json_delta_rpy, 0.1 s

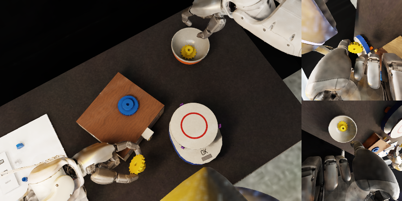R 562 -322 161, 0 13 -99, -100 -8 -1, 35, tips -45 -71 196, -42 -116 199, -22 -78 99, -2 -81 93, 16 -87 81. L 308 33 126, -64 -57 -51, 76 -54 -36, 53, tips -49 66 193, -49 135 199, -20 79 100, 0 81 94, 18 85 83. Camera 222 31 955, 26 -15 -95, -50 -86 0

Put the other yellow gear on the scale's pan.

{"right": {"grip": 0.40}, "left": {"position": {"x": 12.4, "y": -7.5, "z": 14.0}, "rotation": {"roll": -4.6, "pitch": 4.2, "yaw": 2.2}, "grip": 0.11}}
